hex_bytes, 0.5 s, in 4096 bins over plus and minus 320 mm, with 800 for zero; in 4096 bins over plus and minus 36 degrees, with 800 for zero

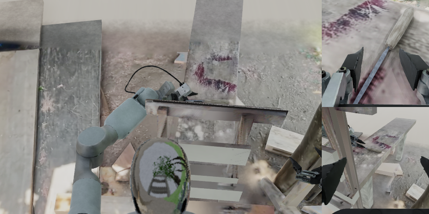R 455 1118 648, -36 25 90, 93 0 37, 92. L 167 1414 1100, 76 51 41, 43 9 -90, 47. Camera 1856, 0 80 60, 100 0 0

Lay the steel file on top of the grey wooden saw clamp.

8008008008008008000007CB80C8467F77F77FE7EF
